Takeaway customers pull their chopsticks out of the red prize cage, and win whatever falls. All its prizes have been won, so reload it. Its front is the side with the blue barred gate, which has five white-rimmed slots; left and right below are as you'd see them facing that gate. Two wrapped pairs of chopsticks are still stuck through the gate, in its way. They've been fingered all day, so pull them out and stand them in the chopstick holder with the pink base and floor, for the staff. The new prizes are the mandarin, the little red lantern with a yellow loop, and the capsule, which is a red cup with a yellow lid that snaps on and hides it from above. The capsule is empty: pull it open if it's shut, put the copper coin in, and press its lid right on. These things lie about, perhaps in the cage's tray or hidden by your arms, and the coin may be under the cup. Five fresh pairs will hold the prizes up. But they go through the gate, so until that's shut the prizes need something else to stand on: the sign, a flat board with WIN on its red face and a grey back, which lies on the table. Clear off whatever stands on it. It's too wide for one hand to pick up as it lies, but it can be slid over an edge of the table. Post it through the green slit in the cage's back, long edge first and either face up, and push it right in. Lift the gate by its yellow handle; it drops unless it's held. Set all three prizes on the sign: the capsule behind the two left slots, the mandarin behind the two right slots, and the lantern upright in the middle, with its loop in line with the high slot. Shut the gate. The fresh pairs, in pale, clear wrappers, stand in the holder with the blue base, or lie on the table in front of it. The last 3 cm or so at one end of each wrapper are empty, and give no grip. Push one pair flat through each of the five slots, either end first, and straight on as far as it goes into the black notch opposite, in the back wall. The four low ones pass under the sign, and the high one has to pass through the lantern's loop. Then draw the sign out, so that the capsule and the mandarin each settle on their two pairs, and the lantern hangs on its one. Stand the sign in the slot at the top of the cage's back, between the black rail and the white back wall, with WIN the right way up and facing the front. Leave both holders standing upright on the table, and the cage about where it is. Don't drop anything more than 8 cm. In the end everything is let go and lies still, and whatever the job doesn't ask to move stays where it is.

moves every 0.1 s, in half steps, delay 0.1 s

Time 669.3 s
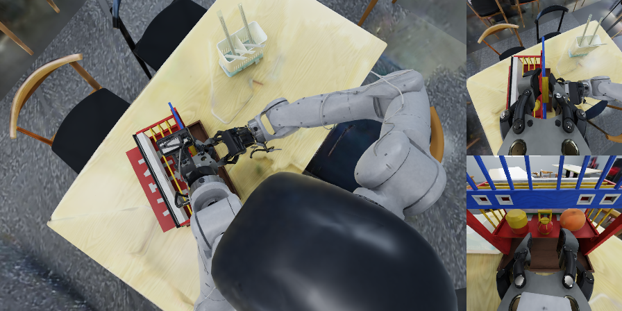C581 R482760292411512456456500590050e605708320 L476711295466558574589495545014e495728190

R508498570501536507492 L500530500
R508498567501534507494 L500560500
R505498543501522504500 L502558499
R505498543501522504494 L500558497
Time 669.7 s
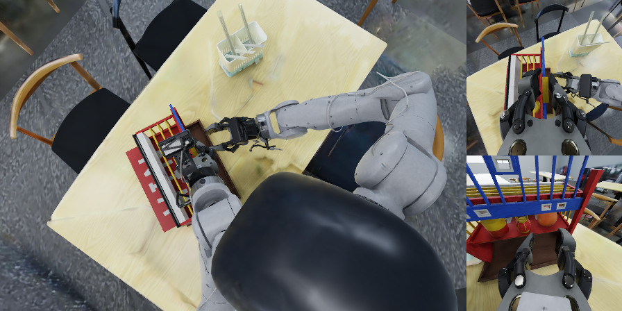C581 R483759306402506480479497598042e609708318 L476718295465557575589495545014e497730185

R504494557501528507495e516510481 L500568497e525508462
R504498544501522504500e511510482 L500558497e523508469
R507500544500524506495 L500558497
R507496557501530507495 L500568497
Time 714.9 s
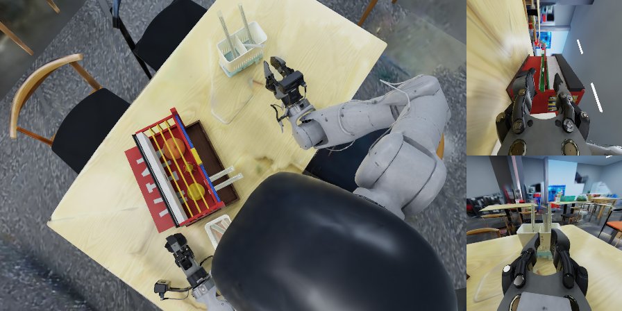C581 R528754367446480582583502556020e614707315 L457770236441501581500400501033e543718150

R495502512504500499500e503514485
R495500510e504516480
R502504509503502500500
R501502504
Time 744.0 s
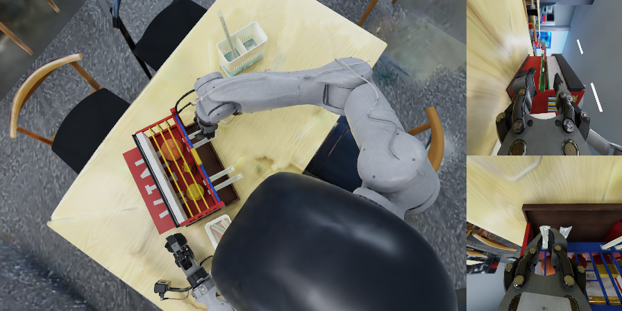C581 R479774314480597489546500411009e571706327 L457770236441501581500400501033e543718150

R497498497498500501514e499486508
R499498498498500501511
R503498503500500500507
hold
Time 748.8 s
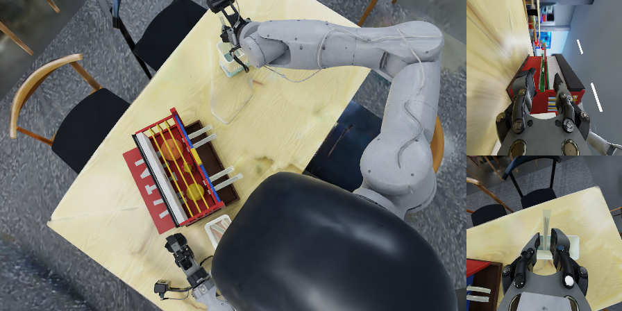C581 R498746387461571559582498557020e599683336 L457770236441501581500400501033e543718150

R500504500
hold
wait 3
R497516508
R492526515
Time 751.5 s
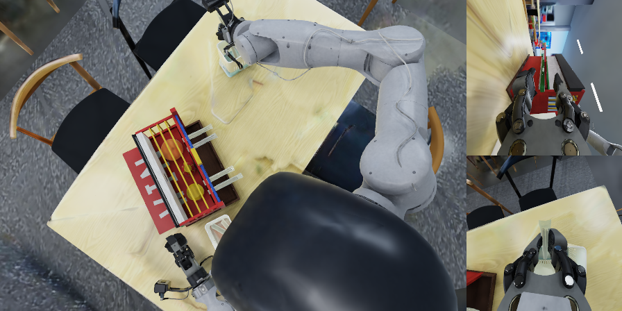C581 R495755393461571559583498556010e592688336 L457770236441501581500400501033e543718150

hold
hold
R498476504
R494452508
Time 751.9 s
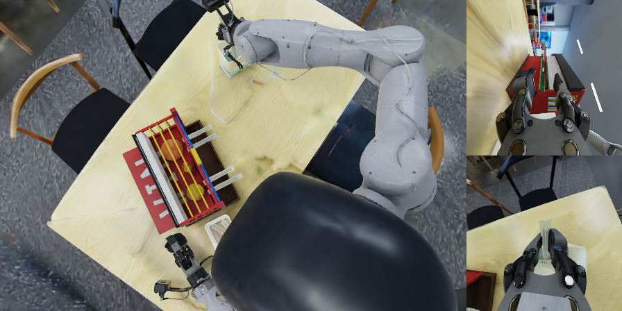C581 R495755393461572558582498557010e592686336 L457770236441501581500400501033e543718150

R489410518
R488386523
R485372526
R485372526
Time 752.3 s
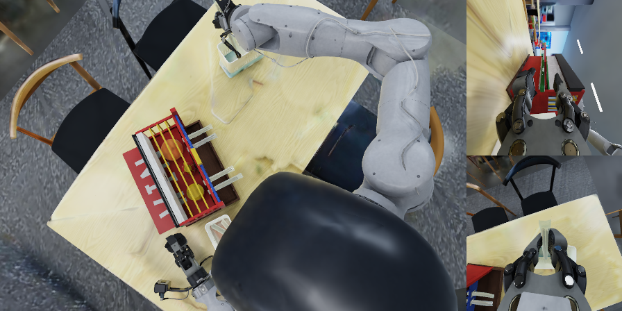C581 R493736396462572558582498557010e593681337 L457770236441501581500400501033e543718150

R512416495492506512500
R536458466481512521500
R539494472486510512500e548502488
R540510473488508510500e548504485
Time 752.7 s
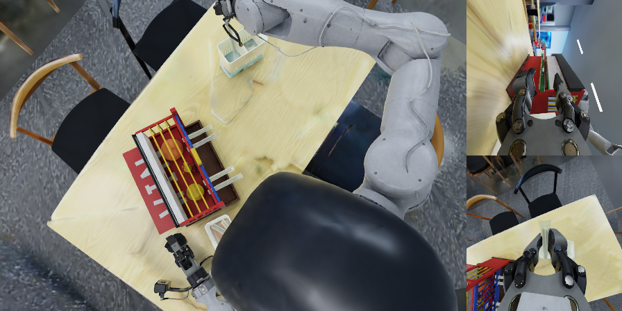C581 R496725393458572555585510552010e599677337 L457770236441501581500400501033e543718150

R543524458482510516500
R552528460482510513500
R551528458482510513500
R550528454481512514500
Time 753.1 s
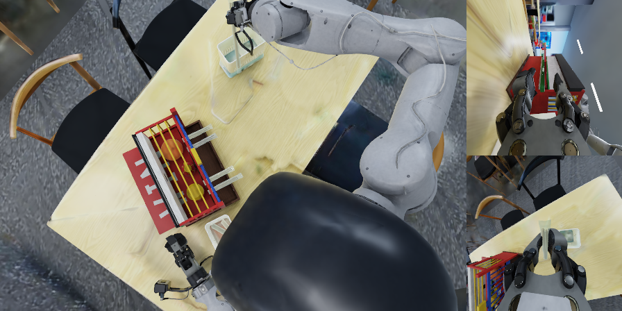C581 R503729384452574547585527544010e609675333 L457770236441501581500400501033e543718150

R547526457482512510500
R544528454482514507500
R539530447481516509500
R535528449482514507500
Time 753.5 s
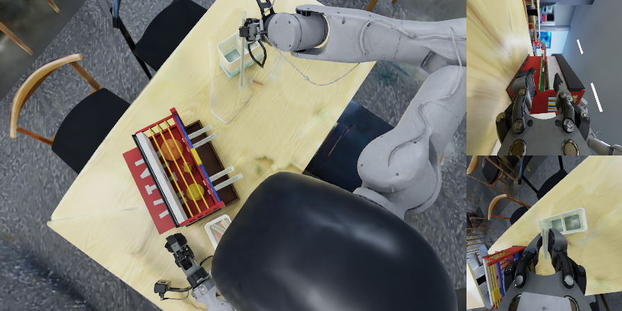C581 R510734374450576542586541530010e616669330 L457770236441501581500400501033e543718150

R532530446483516504500
R528532441480520504500
R522530443481516503500
R518530445483518499500
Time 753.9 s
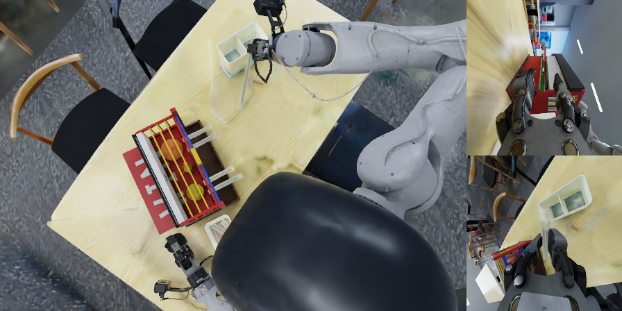C581 R515740363452579537587547514010e619666328 L457770236441501581500400501033e543718150

R516532439482522497500
R508528442482516497500
R506530439482516497500
R506532437480522496500
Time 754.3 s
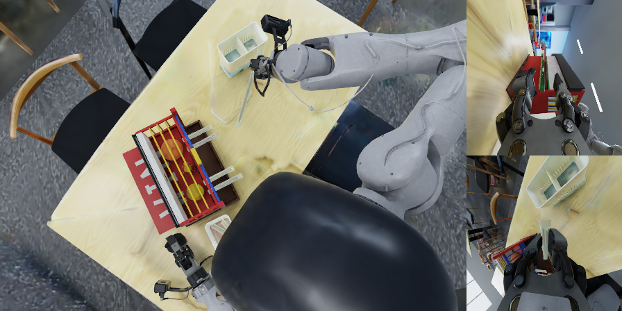C581 R518746353458584535588546494010e619667329 L457770236441501581500400501033e543718150

R503530439483516496500
R500526442482516497500
R502530435479522497500
R501524446483516496500
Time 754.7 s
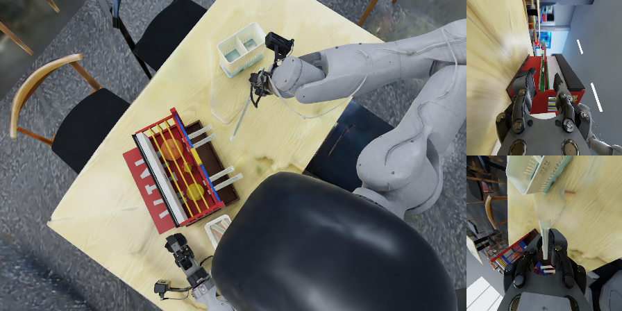C581 R519752341465589529587542474010e616671330 L457770236441501581500400501033e543718150

R502522448480518496500
R505520448476526497500
R505520445475528498500
R508516451476528497500
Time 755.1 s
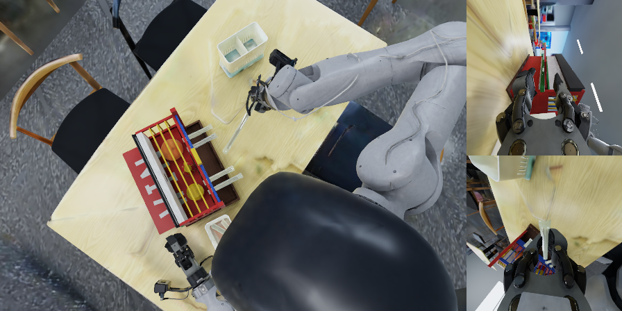C581 R520756331471594520582535454010e613675331 L457770236441501581500400501033e543718150

R510514457475530495500
R510512460475530495500
R510510465475530495500
R509510468475530495500
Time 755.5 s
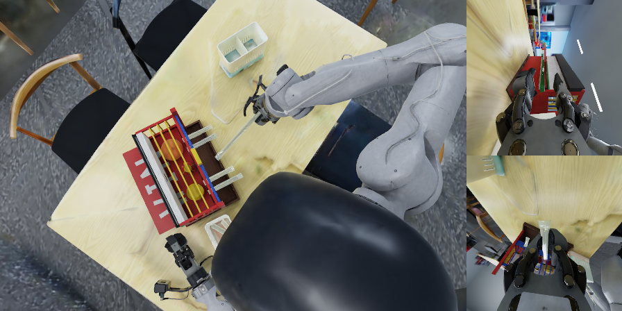C581 R522758322478597507570521431010e612677331 L457770236441501581500400501033e543718150

R506506482487516498500
R505504485489514499500
R506504479485518497500
R509506479485518497500e505508496
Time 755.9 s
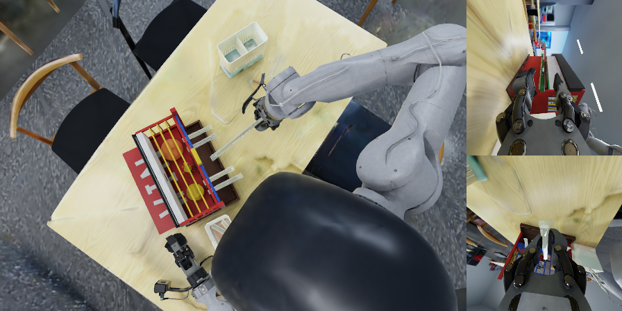C581 R523759317480598499560512421010e612678331 L457770236441501581500400501033e543718150

R506504492493512498500
R506506489492510497500
R505504488490510498500
R504502489492510499500
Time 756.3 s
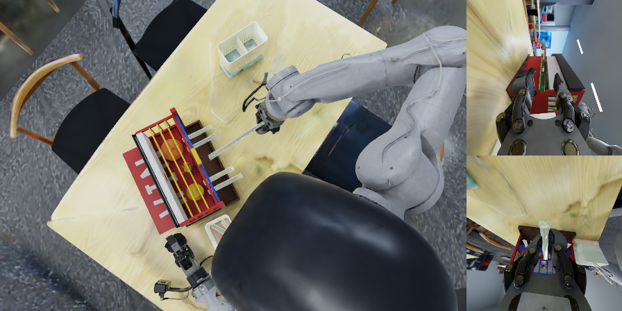C581 R524760315481598494553506415010e612679331 L457770236441501581500400501033e543718150

R504502489492510499500
R505502490492510499500
R506502492493510498500
R506502498496506498500
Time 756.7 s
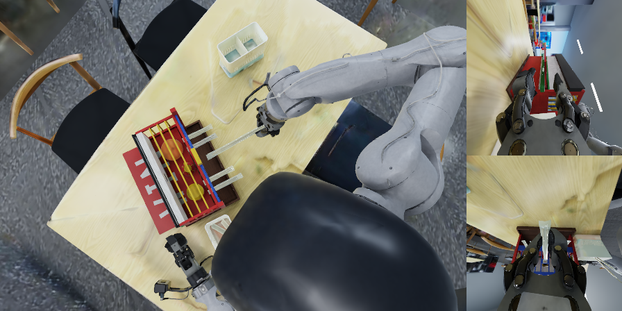C581 R524761313480598490547500412010e613679331 L457770236441501581500400501033e543718150

hold
hold
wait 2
R488496492
R476492484
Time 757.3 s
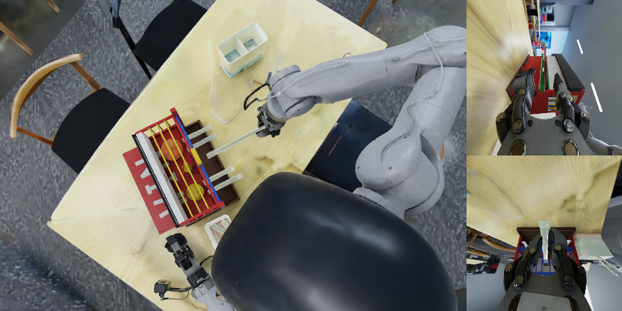C581 R524761313481598490546500411010e612679331 L457770236441501581500400501033e543718150

R476492484
R480494489
R482498492
R481498490
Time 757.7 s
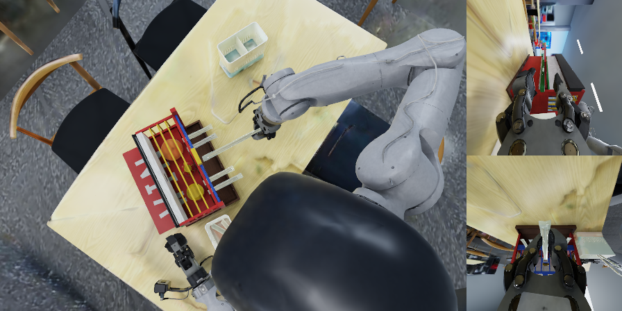C581 R520760310481598490546500411010e609683331 L457770236441501581500400501033e543718150

R484500490
R486500493
R488500495
R490500495
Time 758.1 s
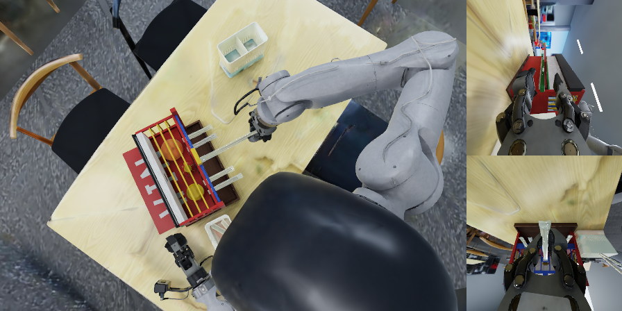C581 R518760309481598489546499411010e607685332 L457770236441501581500400501033e543718150

R492500497
R492500497
R492500497
R492500497
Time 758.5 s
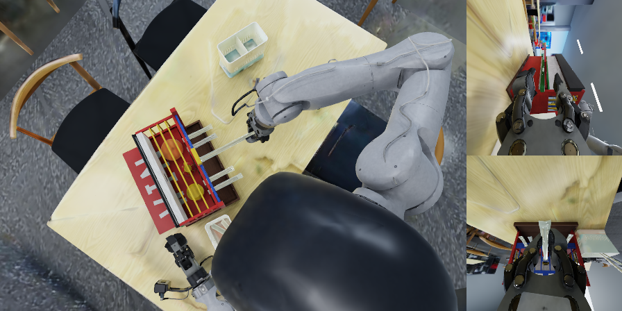C581 R517760308481598489546499411010e606687332 L457770236441501581500400501033e543718150

R492500497
R492500497
R490500495e485500507
R495500497e487496506
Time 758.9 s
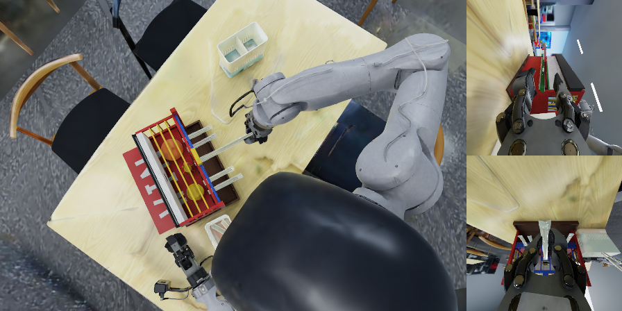C581 R515760308481598489546500411010e605688332 L457770236441501581500400501033e543718150

R496498498
hold
hold
hold
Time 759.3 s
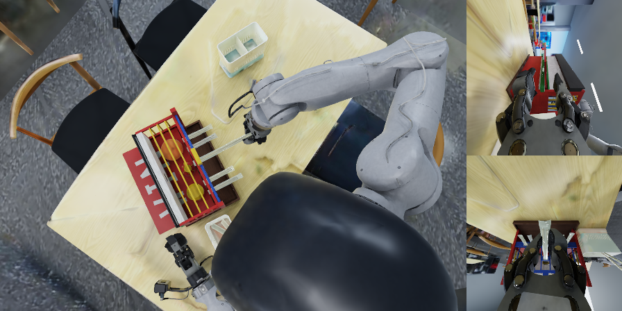C581 R515760308481598490546500411010e603689332 L457770236441501581500400501033e543718150

hold
R485500492502500499509
R469500482
R447500469
R436500466
R429498461
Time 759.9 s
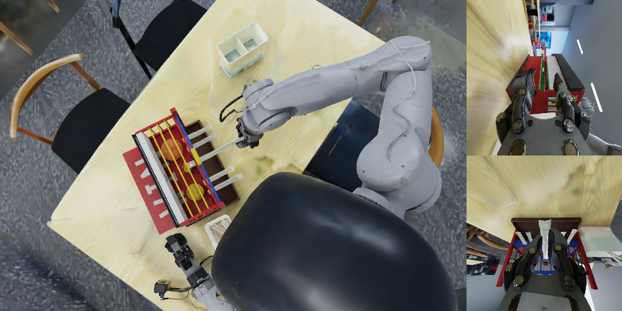C581 R507760303482598491546500411011e594694332 L457770236441501581500400501033e543718150

R428498462e419524501
R434498464e426510503
R444496472
R459498480
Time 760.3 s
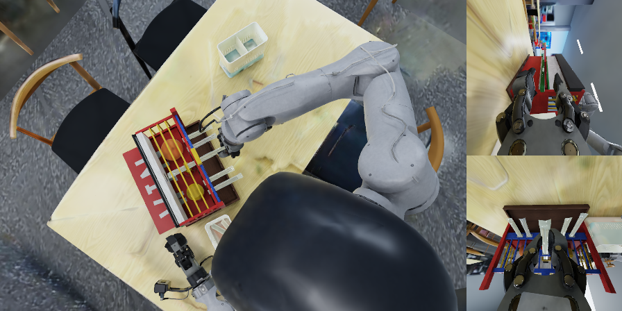C581 R495760297481598490546500411011e582698332 L457770236441501581500400501033e543718150

R470498484
R475500487e467482508
R475500487e467476510
R485498497
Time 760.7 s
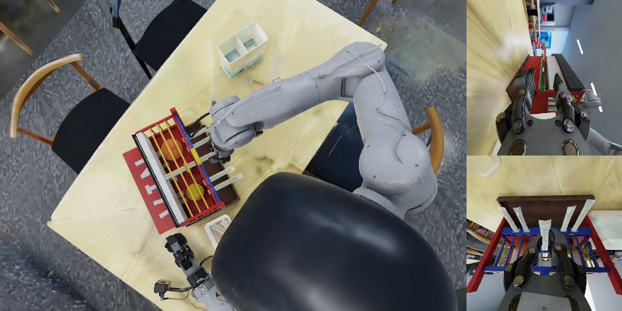C581 R490760294481598490546500411011e575698332 L457770236441501581500400501033e543718150

R492498499
R496498498498500501514
R499496498498500501510
R500498500500500500506
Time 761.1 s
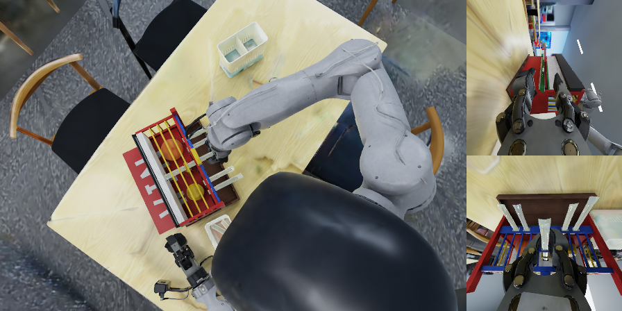C581 R489760294481598490546500411021e574696333 L457770236441501581500400501033e543718150

Re498486507
R511476506e509472513
R522452516
R537438537
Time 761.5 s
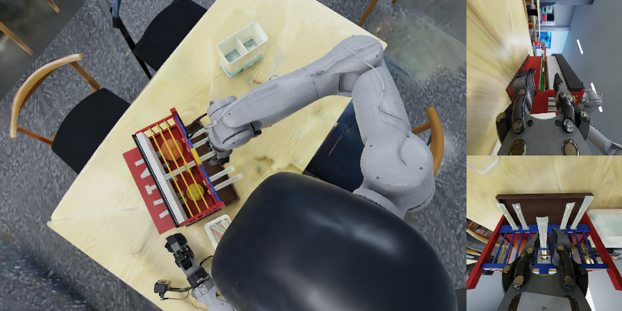C581 R492756294482598489546499411021e576693335 L457770236441501581500400501033e543718150

R550436552
R538456571
R519476576
R511488570e532466507
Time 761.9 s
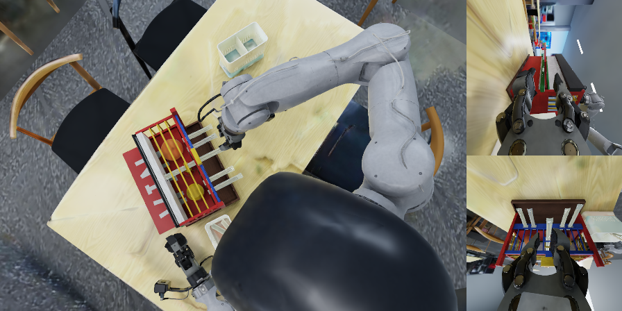C581 R498747303482598489547499412021e584687337 L457770236441501581500400501033e543718150

R507492544e521472506
R504492539
R503494534
R503494537
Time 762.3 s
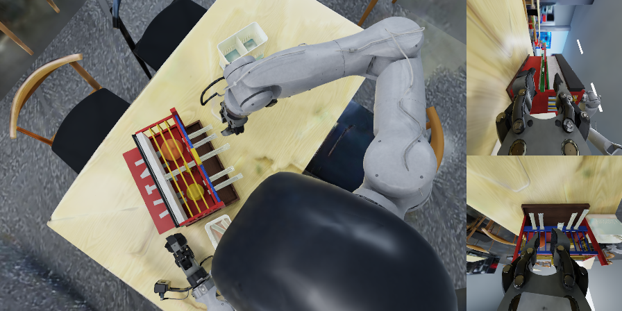C581 R500746313482598490546499411021e588682338 L457770236441501581500400501033e543718150

R504494529
R503496524
R501496520
R502496517
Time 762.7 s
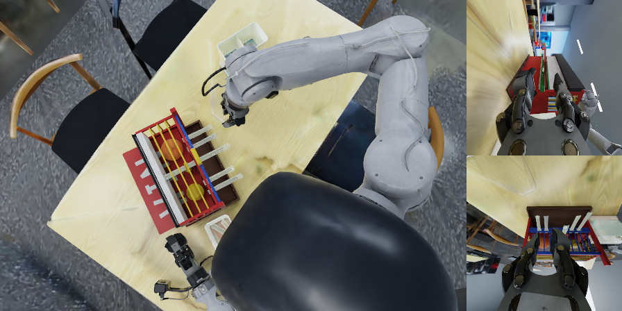C581 R500745317482598490546499411021e590681338 L457770236441501581500400501033e543718150

R500496516
R502498514
R502498514
R501498513e504486502
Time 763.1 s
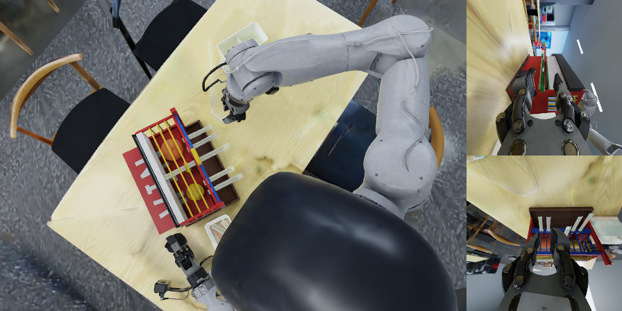C581 R501745320482598490546499411021e591680338 L457770236441501581500400501033e543718150

R499498508e503486503
R501498507
hold
hold
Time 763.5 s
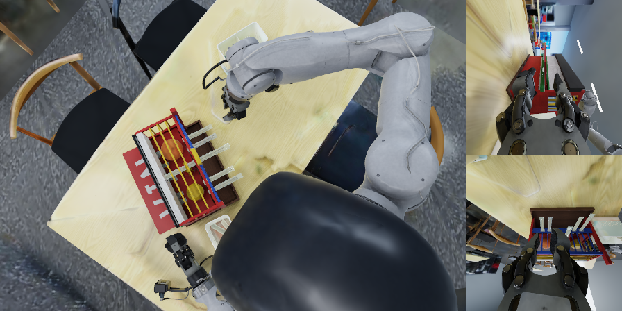C581 R500744321482598490546500411021e591679338 L457770236441501581500400501033e543718151

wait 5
L483500520
L468498536
L472494532
L478496527
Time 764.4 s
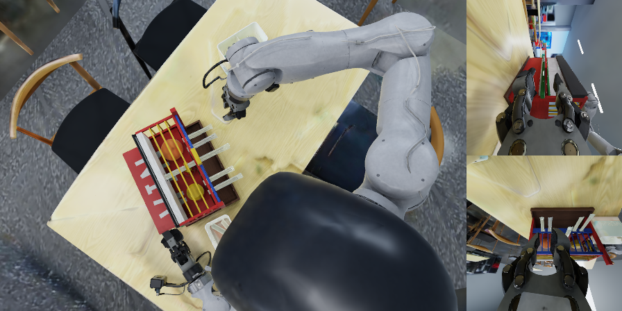C581 R500744321481598490546500411021e591679338 L453769241441500581500400501033e541720153

L480502526
L478496527
L483496523
L487498519
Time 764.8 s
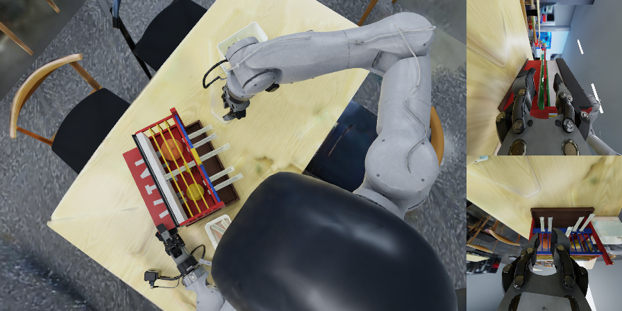C581 R500744321481598490546500411021e591679338 L449770245441501581500400501033e538722156

L490500516
L492500512
L492500512e485506497
L492500512e485506497
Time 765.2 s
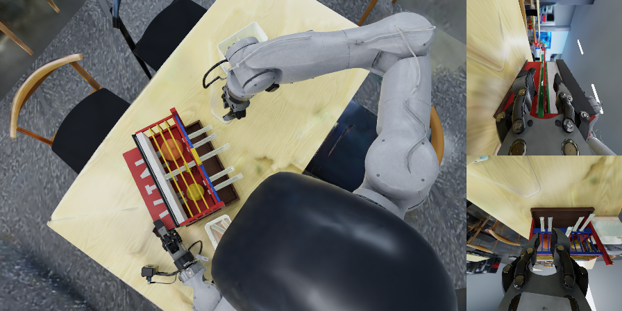C581 R500744321481598490546500411021e591679338 L448769247441501581500400501033e537724157

L494500511
L494500508
L497500505501500502467
L498500504501500502467
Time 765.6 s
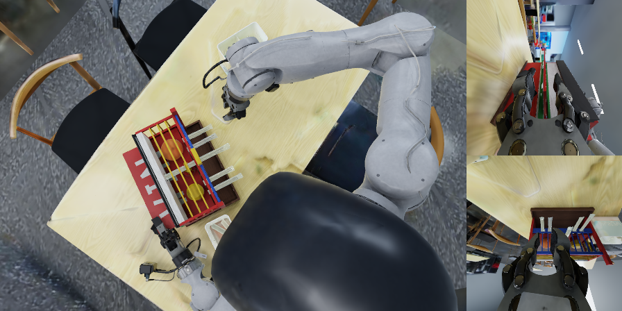C581 R500744321481598490546500411021e591679338 L447769249441500581501400500021e535724157

L500500503500500500480
hold
hold
hold
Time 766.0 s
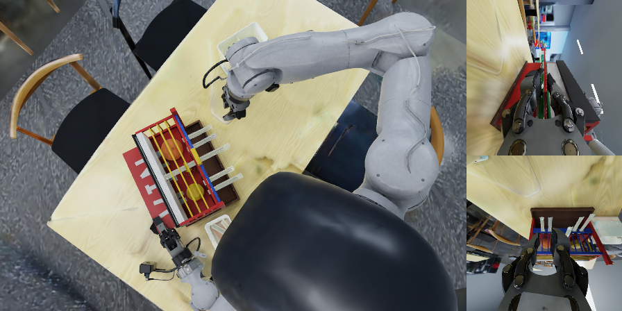C581 R500744321481598490546500411021e591679338 L447770249441500581501400501005e534725157

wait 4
L489500494
L478500487
L460500479
L451500474
L445498471
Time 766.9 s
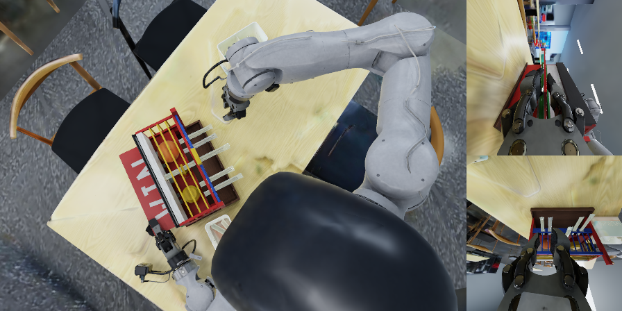C581 R500744321481598490546500411021e591679338 L441770247442500581500400500005e531726156

L445500471
L444498469
L444498469
L443498468
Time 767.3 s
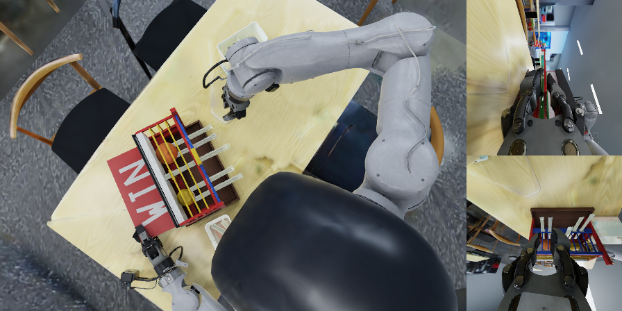C581 R500744321481598490546500411021e591679338 L432770242442500581500400500005e525727154

L444498469
L447498472
L447498472
L444488469497498505496
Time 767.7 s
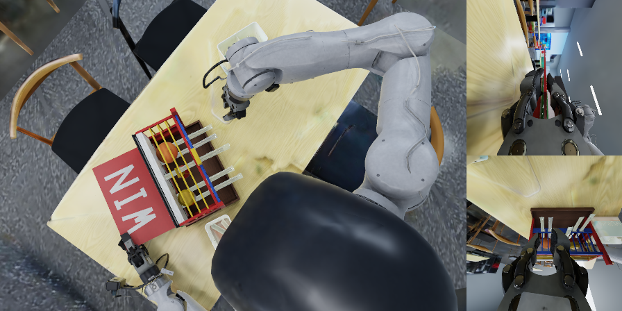C581 R500744321481598490546500411021e591679338 L422770236441500581500400500005e519728152

L441476469495498510496
L470446484490498522496
L499418498485498534496
L519410507483500536496
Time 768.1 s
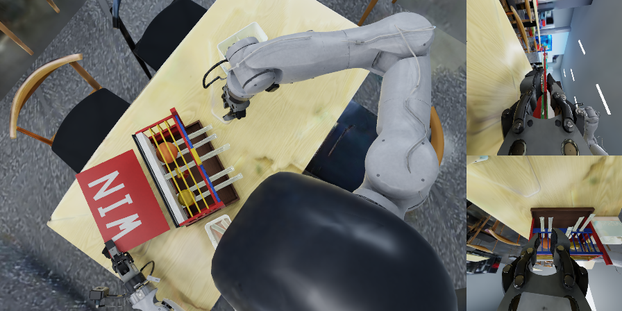C581 R500744321481598490546500411021e591679338 L415760233440498580515401509005e517728150

L520412504483500536496
L518410506483498536496e536490493
L518410506483498536496e534490497
L522412507485498537496
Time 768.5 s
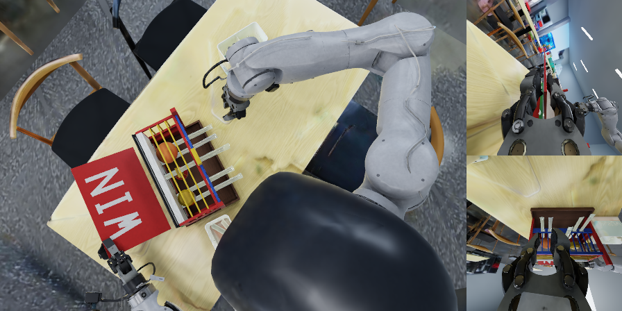C581 R500744321481598490546500411021e591679338 L420743235441494581539410521005e523725147

L525414507485498537496
L533422511485498534496
L540424516483498536496
L545430519485500537496
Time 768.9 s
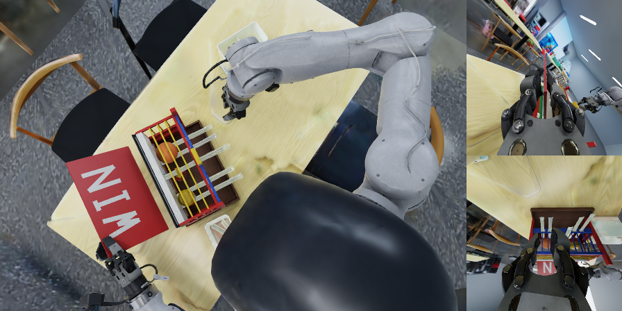C581 R500744321481598490546500411021e591679338 L426728237442489581560427533005e529723146

L550430521486500536496
L551432522485500534496
L551430522485500534496
L550430521486500536496
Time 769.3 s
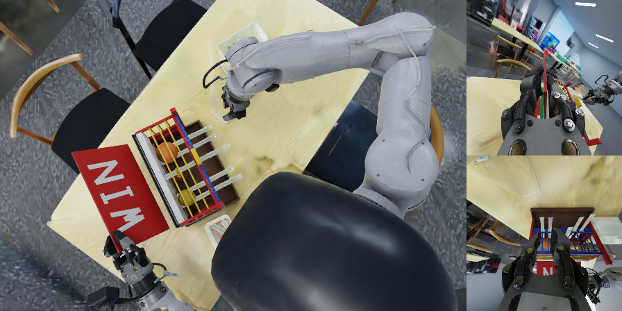C581 R500744321481598490546500411021e591679338 L435714242446484582576450541005e535720145

L551432522486500536496
L552438524485500534496
L554444525485500534496
L552464526488500526496
